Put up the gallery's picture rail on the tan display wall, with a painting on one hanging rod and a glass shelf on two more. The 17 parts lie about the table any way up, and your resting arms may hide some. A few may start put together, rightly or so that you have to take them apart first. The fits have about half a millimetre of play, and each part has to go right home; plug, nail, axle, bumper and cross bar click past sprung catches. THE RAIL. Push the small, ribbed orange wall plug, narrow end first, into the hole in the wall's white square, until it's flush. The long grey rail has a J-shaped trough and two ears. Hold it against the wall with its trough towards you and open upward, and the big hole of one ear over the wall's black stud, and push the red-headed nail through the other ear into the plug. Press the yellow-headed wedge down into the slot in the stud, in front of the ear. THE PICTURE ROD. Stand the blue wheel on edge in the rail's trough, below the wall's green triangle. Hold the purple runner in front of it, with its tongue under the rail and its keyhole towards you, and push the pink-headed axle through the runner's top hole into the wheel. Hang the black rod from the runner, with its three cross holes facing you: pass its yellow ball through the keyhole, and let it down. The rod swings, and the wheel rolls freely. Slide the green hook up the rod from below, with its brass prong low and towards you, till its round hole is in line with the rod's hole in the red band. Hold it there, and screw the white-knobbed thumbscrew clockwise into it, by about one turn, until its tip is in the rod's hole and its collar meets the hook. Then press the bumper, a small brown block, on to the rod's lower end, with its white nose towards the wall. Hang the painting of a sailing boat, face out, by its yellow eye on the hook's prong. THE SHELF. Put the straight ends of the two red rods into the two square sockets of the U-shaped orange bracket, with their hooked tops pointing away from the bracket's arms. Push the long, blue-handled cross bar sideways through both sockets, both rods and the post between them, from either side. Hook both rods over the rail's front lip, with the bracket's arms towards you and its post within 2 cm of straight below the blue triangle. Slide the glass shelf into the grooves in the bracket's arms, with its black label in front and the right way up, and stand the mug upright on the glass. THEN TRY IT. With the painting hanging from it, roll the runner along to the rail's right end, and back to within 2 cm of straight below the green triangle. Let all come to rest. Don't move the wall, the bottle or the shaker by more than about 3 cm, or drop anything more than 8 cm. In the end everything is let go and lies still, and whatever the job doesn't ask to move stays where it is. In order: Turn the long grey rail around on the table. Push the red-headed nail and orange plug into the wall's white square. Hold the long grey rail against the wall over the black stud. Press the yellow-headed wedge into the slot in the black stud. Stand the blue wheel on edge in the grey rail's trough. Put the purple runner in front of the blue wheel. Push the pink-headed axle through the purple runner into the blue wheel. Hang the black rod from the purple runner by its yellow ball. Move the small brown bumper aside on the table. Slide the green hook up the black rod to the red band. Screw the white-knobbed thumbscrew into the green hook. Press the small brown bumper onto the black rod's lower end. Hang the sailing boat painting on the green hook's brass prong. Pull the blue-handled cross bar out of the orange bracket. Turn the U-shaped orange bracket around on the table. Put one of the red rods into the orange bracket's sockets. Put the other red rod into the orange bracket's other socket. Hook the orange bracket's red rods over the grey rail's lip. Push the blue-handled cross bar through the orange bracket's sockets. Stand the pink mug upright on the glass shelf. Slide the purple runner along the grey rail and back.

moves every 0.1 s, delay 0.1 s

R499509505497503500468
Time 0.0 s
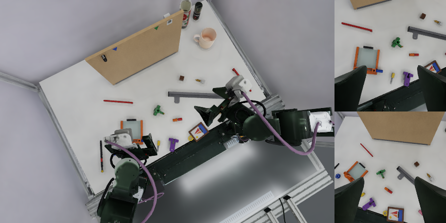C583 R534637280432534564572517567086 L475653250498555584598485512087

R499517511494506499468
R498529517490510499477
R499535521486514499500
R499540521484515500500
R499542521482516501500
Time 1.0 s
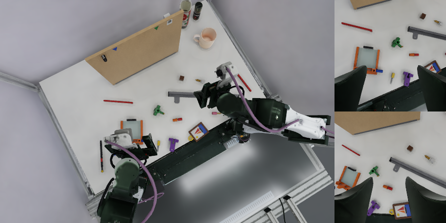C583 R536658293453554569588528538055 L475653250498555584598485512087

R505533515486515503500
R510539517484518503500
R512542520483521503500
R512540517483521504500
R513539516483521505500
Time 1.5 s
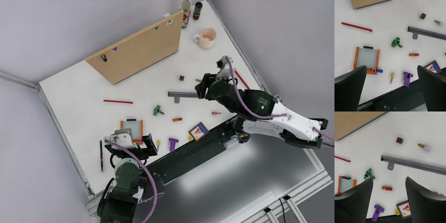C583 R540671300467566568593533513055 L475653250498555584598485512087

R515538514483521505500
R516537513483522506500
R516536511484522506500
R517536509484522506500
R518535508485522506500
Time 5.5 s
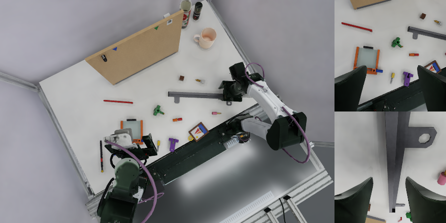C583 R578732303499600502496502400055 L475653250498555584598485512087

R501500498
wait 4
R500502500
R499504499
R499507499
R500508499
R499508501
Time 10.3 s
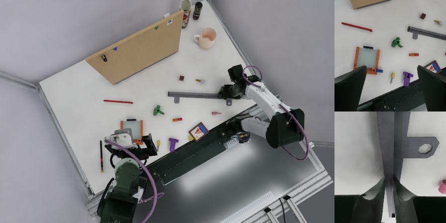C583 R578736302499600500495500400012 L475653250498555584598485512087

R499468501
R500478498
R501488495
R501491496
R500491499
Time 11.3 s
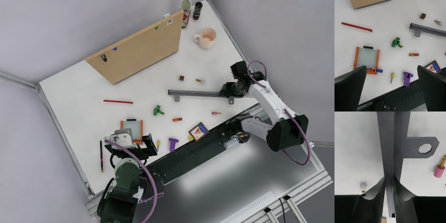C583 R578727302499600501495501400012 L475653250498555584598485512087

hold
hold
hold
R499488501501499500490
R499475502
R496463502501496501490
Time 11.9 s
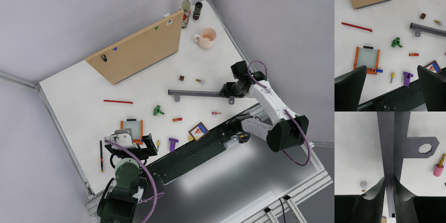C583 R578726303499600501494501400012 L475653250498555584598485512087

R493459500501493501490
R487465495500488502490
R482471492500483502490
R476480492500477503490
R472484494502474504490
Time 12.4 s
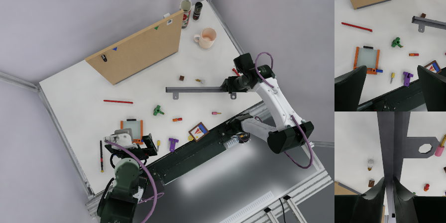C583 R574711306496600506502506400012 L475653250498555584598485512087

R468489496502471504490
R466491497503470505490
R465490497504470505490
R464489497505470506490
R463488498506470507490
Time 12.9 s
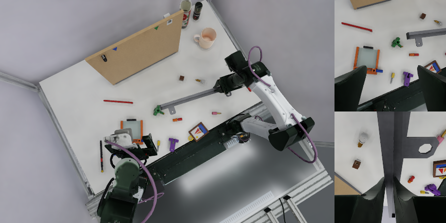C583 R562704303489599508536511407012 L475653250498555584598485512087

R461489498507470507490
R461489497507470507490
R460489496508470508490
R460488495508470509490
R460488494508470509490
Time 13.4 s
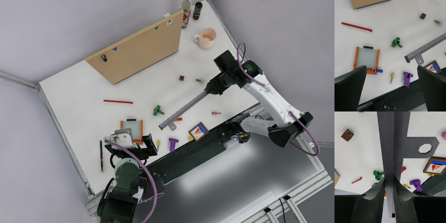C583 R551700301481598508561518423012 L475653250498555584598485512087

R459487493508469509490
R458487491509469509490
R459488489509470510490
R459488488509470510490
R460487486509470510490
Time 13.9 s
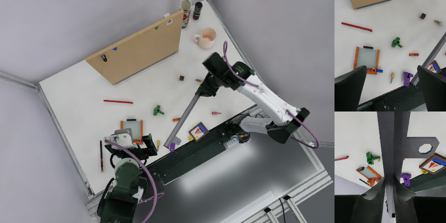C583 R538695295470595507582529451012 L475653250498555584598485512087

R459487486509470510490
R459487483509470511490
R460487482509470511490
R461487480509470512490
R461486479509470512490
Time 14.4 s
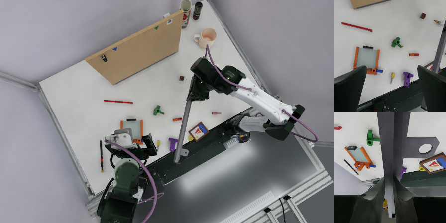C583 R527691288462593503590537479012 L475653250498555584598485512087

R461486477509470513490
R461486476509470513490
R462486474509470513490
R463486473509470514490
R463485471509470514490
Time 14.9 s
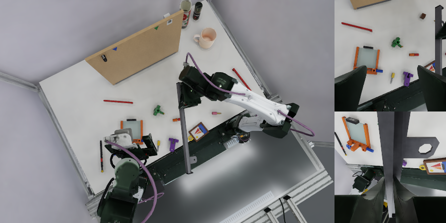C583 R517686278454589496588546512012 L475653250498555584598485512087

R464486470508471515490
R464485468508471515490
R466486466508471516490
R467487467508471515490
R468488468509471515490
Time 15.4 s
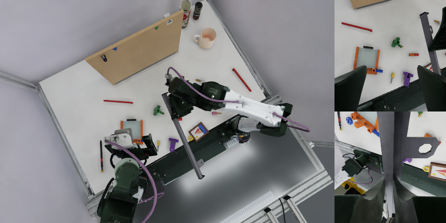C583 R509682266448584486574552542012 L475653250498555584598485512087

R471495479510473512490
R474502488512474509490
R480514505514476504490
R485523516516478500490
R494532526518479495490
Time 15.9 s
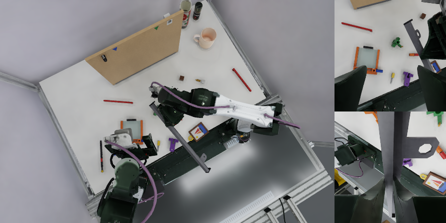C583 R502682260448583480555551566012 L475653250498555584598485512087

R500536532519480492490
R501528529516484493490
R503528533515485492490
R506528535515484491490
R504523529513486493490
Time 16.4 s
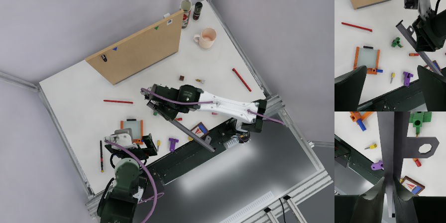C583 R502693268461591485546533582012 L475653250498555584598485512087

R507527532513484490490
R510528534513482489490
R507522528511485491490
R511525531511484489490
R514526533511482487490
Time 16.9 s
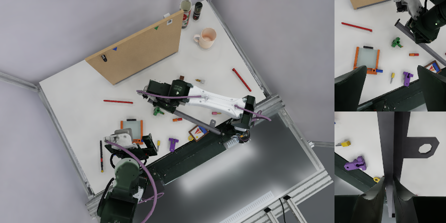C583 R506703279476597491535517592012 L475653250498555584598485512087

R515529536510479486490
R517534538510478484490
R517540533508480485490
R515544528507482487490
R510534520505486491490
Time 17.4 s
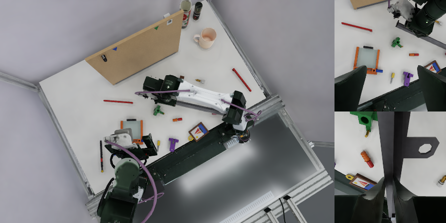C583 R510713289493600495517506598012 L475653250498555584598485512087

R508539515504490494490
R503541512503492496490
R502543511503494497490
R500540510503495498490
R499536509503496500490
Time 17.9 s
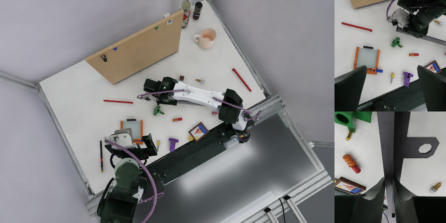C583 R512723291499600496511504599012 L475653250498555584598485512087

R500531508503497500490
R500527508502497500490
R500523508502498500490
R501523507502498499490
R503523506502498498490
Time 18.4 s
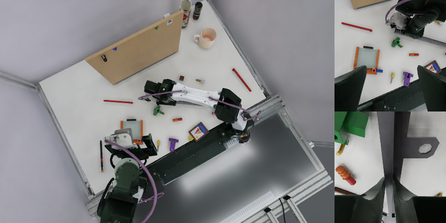C583 R511730292498600497510503599012 L475653250498555584598485512087

R504523505502498498490
R504523505502497498490
R504519505502497498490
R503516505502498498490
R504514505502498498490
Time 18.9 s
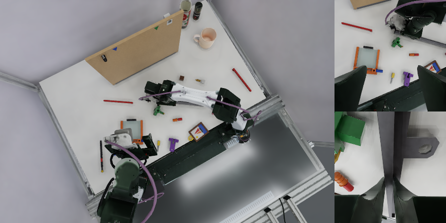C583 R511734292498600497510503599012 L475653250498555584598485512087

R505513504502498498490
R505513504501498498490
R506512504501498497490
R504510504501498498490
R502507504
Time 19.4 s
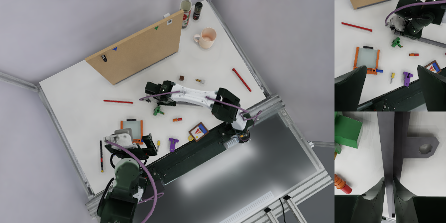C583 R512736292499600497509503600012 L475653250498555584598485512087

R500504503
R498502502
R498502502
R498502501
R498502501
R498502501
R498502501
R498502501
R499501501
R498501501
R499501501
R499502501500499501516
R498501501500499501516
R498501501500500501515
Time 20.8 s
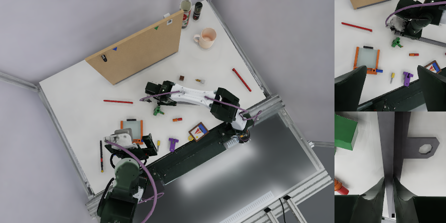C583 R513737292500600497507503600024 L475653250498555584598485512087

R499501502
R500501502
R500501502
R500501502
R500501502
R500501502
R500494502
R500487502
R500479501501501502500
R499470499501501504500
R499465495500501508511
R498460490500500513510
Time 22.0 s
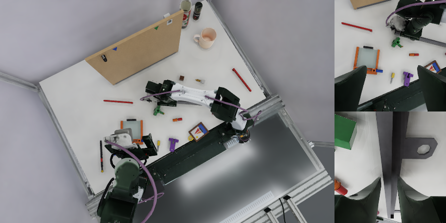C583 R513736294499600497507503600030 L475653250498555584598485512087

R498460484500499520507
R498463479499499525500
R497469476497498529500
R493474475497498531500
R492477475497496533500
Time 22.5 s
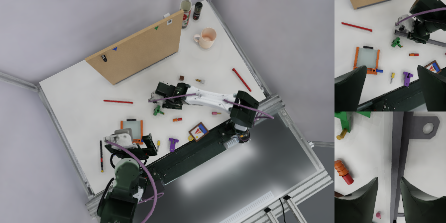C583 R517730288477597498505503600037 L475653250498555584598485512087

R491477475497496534500
R492476474497495535500
R491475474498494536500
R493476473498493536500
R495476473498492535500
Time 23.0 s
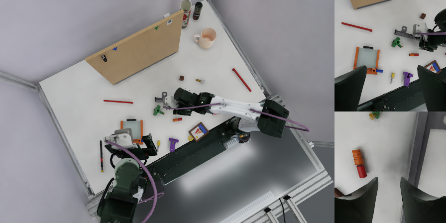C583 R522730280447584495499505600037 L475653250498555584598485512087

R495478473499491534500
R494479475499491531500
R491479479499492526500
R488481482499493522500
R486483484499493519500
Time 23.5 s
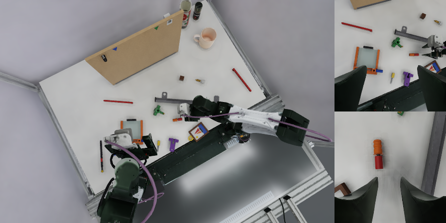C583 R526730273427568492491503600037 L475653250498555584598485512087

R488486484499494516500
R489486486498495513500
R487486488498496512500
R486487488498496511500
R486490487497496509500
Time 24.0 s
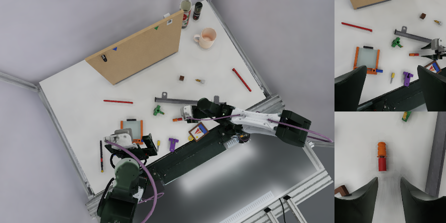C583 R526731272419559491489499599037 L475653250498555584598485512087

R488493486497496507500
R489492487496496505500
R491490488496497505500
R491489489496497504500
R492489488496497504500
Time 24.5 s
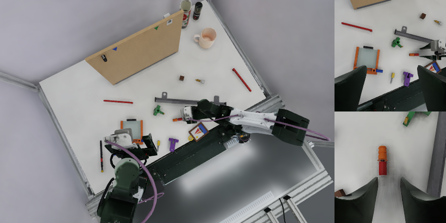C583 R524732271418556491487498599037 L475653250498555584598485512087

R494490488495497503500
R494491488495497503500
R495491490496497503500
R495492493497498502500
R496492497
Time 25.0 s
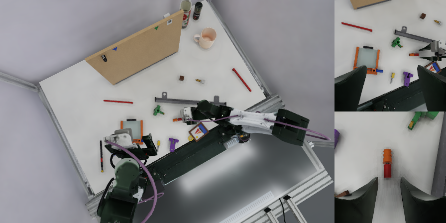C583 R523732269417555487485501599037 L475653250498555584598485512087

R496493500
R496494502
R497495502
R498498502
hold
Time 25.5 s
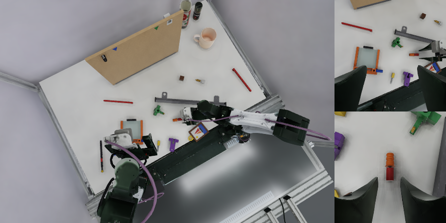C583 R522730268416553486484502599037 L475653250498555584598485512087

hold
R501502501
R502502501
R502502501
R502502501
R501502501
hold
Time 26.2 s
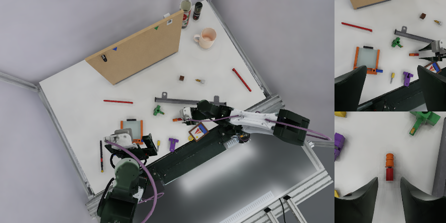C583 R522730268417553486484502599037 L475653250498555584598485512087

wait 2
R498504501
R497507500
R495509500
R493508500
R493505500502501503500
R492504500502501504500
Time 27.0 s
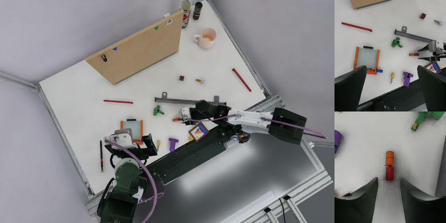C583 R522733268418556485484503599037 L475653250498555584598485512087

R493505500501501504500
R495507500501501503500
R498506499
R500504498
R501503498
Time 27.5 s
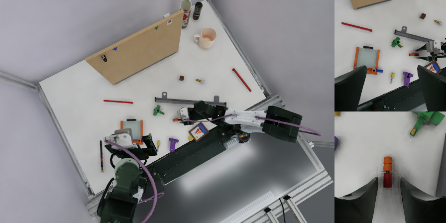C583 R519733269417553486484501599037 L475653250498555584598485512087

R503505498
R503505498
R503505498
R502504499
R501502500
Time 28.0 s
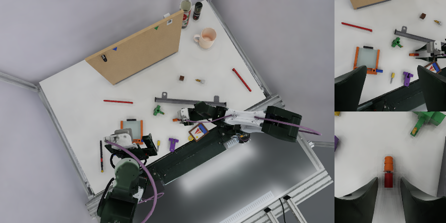C583 R520734268416553486484501599037 L475653250498555584598485512087

hold
hold
hold
R501500500499500499463
R501500500499500499463
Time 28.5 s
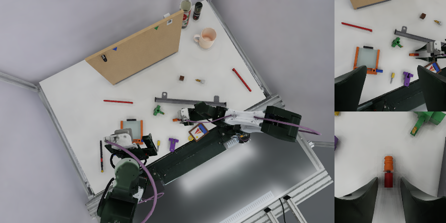C583 R520734268416552487485501599024 L475653250498555584598485512087

R501500500499500499477
R501501500500500499488
R501501500500500499488
R501501500500500499488
R501491500
R501480501
R500470501
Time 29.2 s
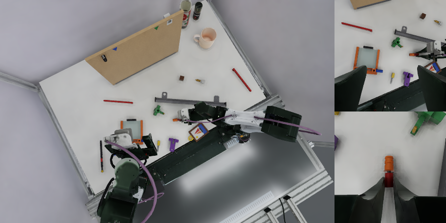C583 R520734268416553487485501599013 L475653250498555584598485512087

R497463502
R497473501
R500487500
R502498500
hold
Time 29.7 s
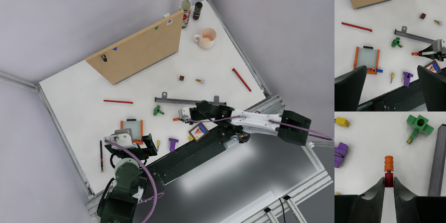C583 R521726268416553487485501599013 L475653250498555584598485512087

R497495502
R496493502
R495493502
R496494501
R497496500
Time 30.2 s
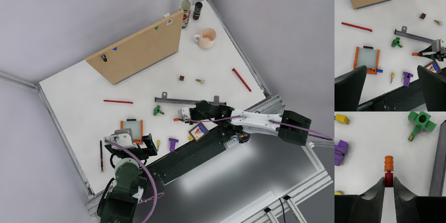C583 R520725268417554487485502599013 L475653250498555584598485512087

R499498500
R499498501
R499498501
hold
R495493506497503502490
R491487512495507502490
R486480521491512503490
R484476526488515502490
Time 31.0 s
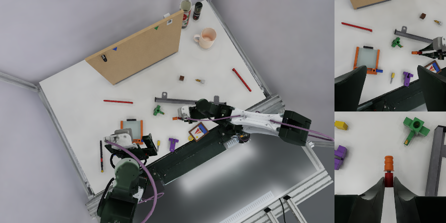C583 R517720271414550490489502599013 L475653250498555584598485512087

R484476531484518501490
R485477532482520501490
R487477534480520501490
R488477534479521502490
R490476537479521502490
